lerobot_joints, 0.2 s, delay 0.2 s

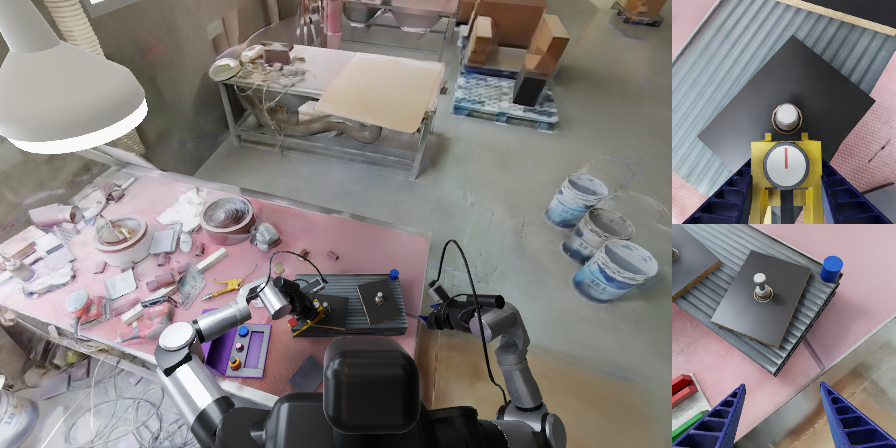R joints -13 -56 -19 -122 -76 87 -101, 398 -294 250, 52 39 -76, 60 -80 0, 62. L joints -69 63 -65 -102 80 50 91, 455 88 166, 31 -47 -83, -84 -55 0, 48. Camera -73 43 1234, 66 -3 -75, -2 -100 2
{"right_j1.pos": -13.3, "right_j2.pos": -56.1, "right_j3.pos": -18.8, "right_j4.pos": -121.6, "right_j5.pos": -75.7, "right_j6.pos": 87.1, "right_j7.pos": -101.4, "right_grip.pos": 60, "left_j1.pos": -69.0, "left_j2.pos": 63.3, "left_j3.pos": -64.5, "left_j4.pos": -101.7, "left_j5.pos": 80.4, "left_j6.pos": 49.7, "left_j7.pos": 90.9, "left_grip.pos": 46}

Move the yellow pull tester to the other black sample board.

{"right_j1.pos": -13.3, "right_j2.pos": -56.1, "right_j3.pos": -18.8, "right_j4.pos": -121.6, "right_j5.pos": -75.7, "right_j6.pos": 87.1, "right_j7.pos": -101.4, "right_grip.pos": 60, "left_j1.pos": -69.0, "left_j2.pos": 63.1, "left_j3.pos": -64.5, "left_j4.pos": -101.4, "left_j5.pos": 80.2, "left_j6.pos": 49.4, "left_j7.pos": 91.0, "left_grip.pos": 32}
